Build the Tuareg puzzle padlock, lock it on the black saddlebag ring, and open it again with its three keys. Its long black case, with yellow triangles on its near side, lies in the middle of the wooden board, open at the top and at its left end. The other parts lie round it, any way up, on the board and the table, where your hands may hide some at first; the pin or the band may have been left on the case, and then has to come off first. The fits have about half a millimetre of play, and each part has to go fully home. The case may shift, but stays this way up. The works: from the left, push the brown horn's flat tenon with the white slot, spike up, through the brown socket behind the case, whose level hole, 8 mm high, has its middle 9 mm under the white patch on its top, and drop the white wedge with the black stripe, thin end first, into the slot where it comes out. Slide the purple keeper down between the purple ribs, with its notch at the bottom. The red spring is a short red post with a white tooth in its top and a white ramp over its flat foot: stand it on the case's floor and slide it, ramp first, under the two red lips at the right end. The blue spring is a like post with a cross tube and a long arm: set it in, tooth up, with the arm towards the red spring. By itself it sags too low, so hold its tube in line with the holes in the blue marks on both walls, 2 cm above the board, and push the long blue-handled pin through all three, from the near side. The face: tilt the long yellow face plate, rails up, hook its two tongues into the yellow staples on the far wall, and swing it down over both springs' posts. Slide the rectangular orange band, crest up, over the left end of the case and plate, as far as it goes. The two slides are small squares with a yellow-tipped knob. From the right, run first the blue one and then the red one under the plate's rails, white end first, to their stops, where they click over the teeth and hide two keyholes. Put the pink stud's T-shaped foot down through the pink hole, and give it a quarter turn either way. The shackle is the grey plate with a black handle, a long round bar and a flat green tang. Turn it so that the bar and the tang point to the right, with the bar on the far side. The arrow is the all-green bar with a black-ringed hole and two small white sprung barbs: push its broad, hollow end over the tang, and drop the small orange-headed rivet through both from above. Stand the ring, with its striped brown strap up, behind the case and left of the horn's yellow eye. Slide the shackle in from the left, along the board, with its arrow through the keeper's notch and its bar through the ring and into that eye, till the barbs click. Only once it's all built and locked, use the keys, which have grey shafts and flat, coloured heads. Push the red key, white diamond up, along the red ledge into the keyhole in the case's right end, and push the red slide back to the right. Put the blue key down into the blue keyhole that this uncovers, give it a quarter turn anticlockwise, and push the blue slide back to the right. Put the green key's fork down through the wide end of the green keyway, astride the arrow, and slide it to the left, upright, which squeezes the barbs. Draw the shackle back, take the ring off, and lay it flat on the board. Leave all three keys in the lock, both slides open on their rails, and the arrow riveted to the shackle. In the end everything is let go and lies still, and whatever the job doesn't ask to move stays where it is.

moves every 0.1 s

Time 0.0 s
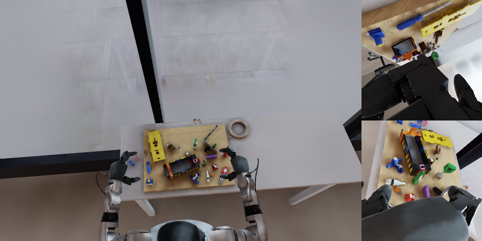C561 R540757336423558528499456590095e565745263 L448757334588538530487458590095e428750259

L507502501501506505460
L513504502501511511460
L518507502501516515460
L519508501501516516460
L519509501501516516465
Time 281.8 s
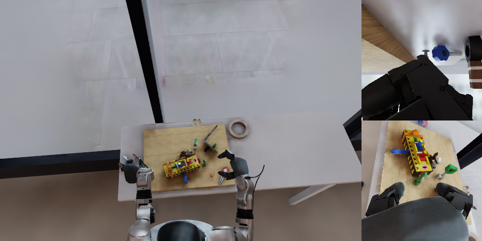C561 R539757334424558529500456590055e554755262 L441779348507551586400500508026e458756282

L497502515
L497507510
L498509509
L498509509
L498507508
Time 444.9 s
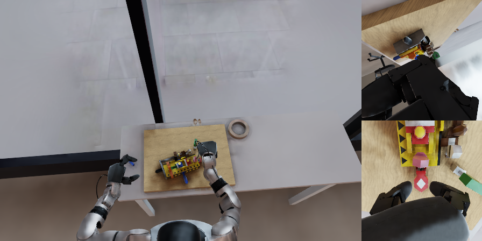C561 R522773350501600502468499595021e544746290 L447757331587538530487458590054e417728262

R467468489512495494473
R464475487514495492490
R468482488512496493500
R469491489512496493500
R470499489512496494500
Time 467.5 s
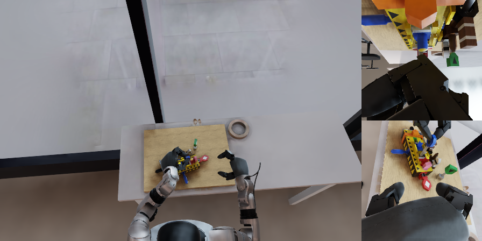C561 R539757333424558529500455589055e560751260 L502760342584545530469495595008e460752287

L498500502
hold
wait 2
L500499502
L500498502
L500498502
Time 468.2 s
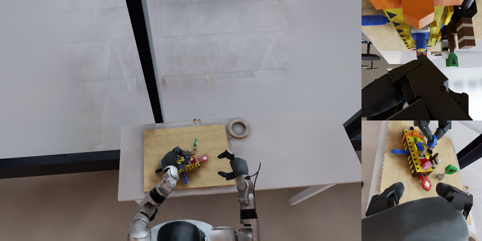C561 R539757333424558529500455589055e560751260 L502760342584546530469495595008e460752287

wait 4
L500501500
L501503499
L501503499
L500503499
L499503499
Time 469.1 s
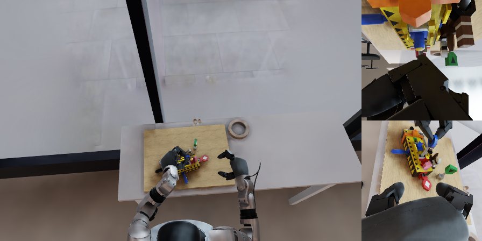C561 R539757333424558529500455589055e560751260 L502760343584545530469494595008e460752287

L499503499
L500503499
L500502499
hold
L500503499
L500505499
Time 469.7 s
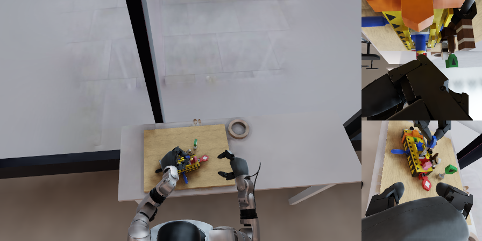C561 R539757333424558529500455589055e560751260 L502761342584545530469495595008e460752287

L501504500
L501502500
hold
hold
hold
L500503500
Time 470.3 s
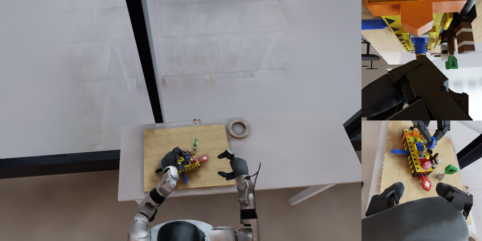C561 R539757333424558529500455589055e560751260 L502761343584545530469495595008e460753286

L501505501499500502496
L501507501
L500507501
L500503501
hold
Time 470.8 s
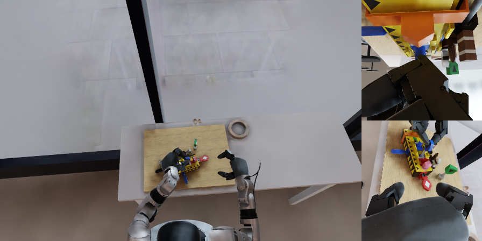C561 R539757333424558529500455589055e560751260 L502764343583547529469496595008e460753286

hold
hold
L500501501
L500503501
L500505501
L500505501
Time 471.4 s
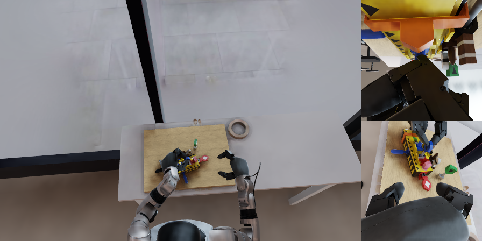C561 R539757333424558529500455589055e560751260 L502765343583547529469495595008e460753286

L500503501
hold
hold
hold
L500499500501500501523
L500499500501500501523
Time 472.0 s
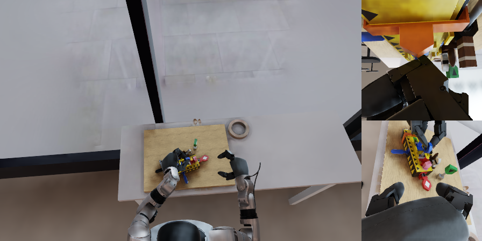C561 R539757333424558529500455589055e560751260 L502766343583548529469495595011e460753285

L500499500501500501515
L500499499500500500511
L500499500500500500508
L500500500500500500507
L500500500500500500506
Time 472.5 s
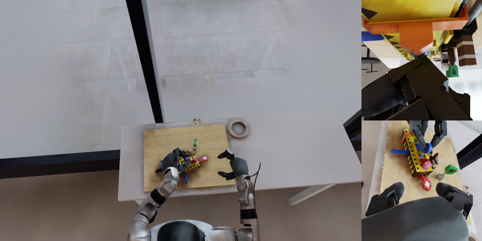C561 R539757333424558529500455589055e560751261 L502766343583548530469494595020e460753286

L500500500500500500505
R491500503498500492468 L498490499500500500505
R482500505497500484468 L497480498500500500505
R474500506496499479477 L487474496501501500538
R472501505496500478488 L478476493502501500537
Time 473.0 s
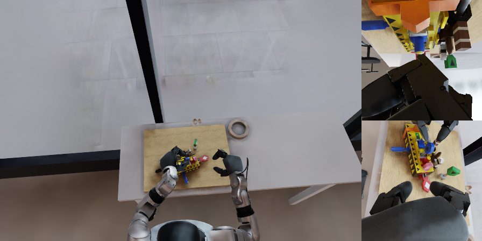C561 R533756335435571526491458591029e560750265 L499760342582548530470492595033e458752286

R475502505496500479500 L469485491505503500530
R479502504496501481500 L466492490507505499520
R483502503497501484500 L468496492507505499513
R483502503497501485500 L470494492508506498509
R482502503497501484500 L468494492508506497507
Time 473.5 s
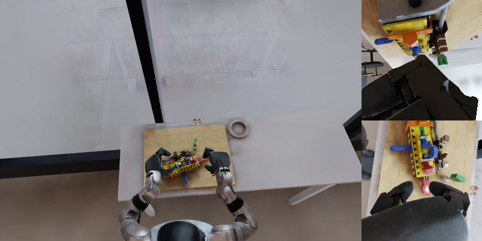C561 R523756337456587522481467592027e558748275 L483758338583547531474484595052e442752280

R483501503498501485500 L468495494508505498506
R483502503498501485500 L469492494509506498506
R482502503498501484500 L465492495510506498505
R484502504498501485500 L465493495510505498505
R485503504498502484500 L465492496510504498505
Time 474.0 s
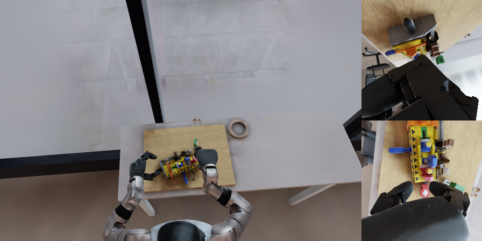C561 R515756338476595519474475593027e552744286 L467758335585544530481473594053e430750267

R484502505498502484500 L462492496510504499505
R485501505498501484500 L463493496509504499505
R485501504498501484500 L462492496510504499505
R485501505499501484500 L461493495510503499500
R485500505500502486500 L462493495509503499500
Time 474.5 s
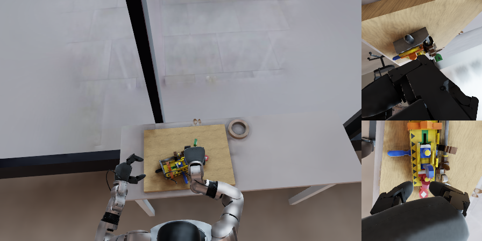C561 R507757340498599515468485594027e544739295 L452758332587541529487462592053e425747258

R492500504500502490500 L473493497507502499500
R490498505500502488500 L485493499504500499500
R486497506500501487500 L492495500
R484497507500501486500 L494496500
R493499505501501490500 L495496500
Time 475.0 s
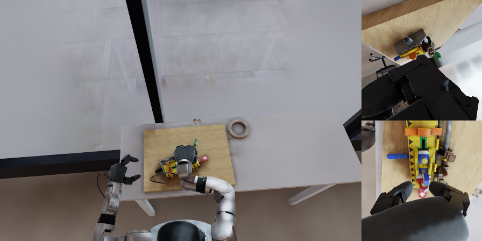C561 R501757340515598512467494594027e535735300 L448757331587539529488458590054e424746256

R495498505501501492500 L494496500
R493496505501501492500 L494496500
R491495505501501492500 L496498500
R492495505502500492500 L498499500
R493496505502500492500
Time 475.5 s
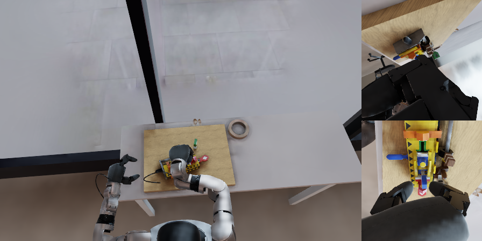C561 R498758341525596510467499594027e530733301 L447756331587538531487458590054e424745256

R492495505502500492500
R494495505502501494500
R498495504502501497500
R499496503
R499495503
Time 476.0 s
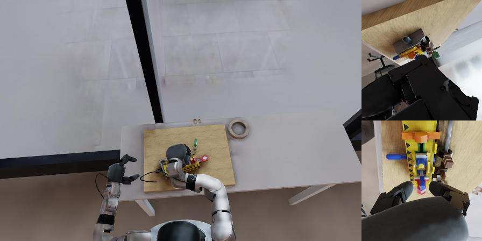C561 R496758342530595509467501595027e526732302 L447756331587538531487458590054e424745256

R498495503
R499495503
R499496502
R499498501
hold
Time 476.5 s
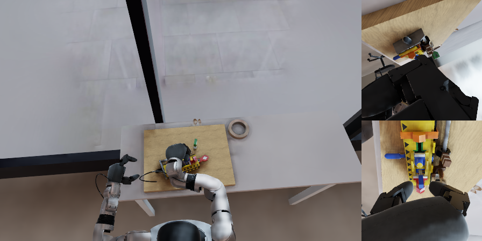C561 R496757342531594511467500595027e526732302 L447756331587538531487458590054e424745256

hold
hold
R504500501499500499500
R508501502
R509502502
R507503501498499500500
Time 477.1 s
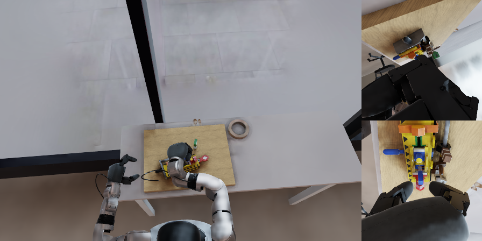C561 R498757343533594511468500595027e528732302 L447756331587538531487458590054e424745256

R508504501497499500500
R508504501497500500500
R508504501497500500500
R505503500
R502503499
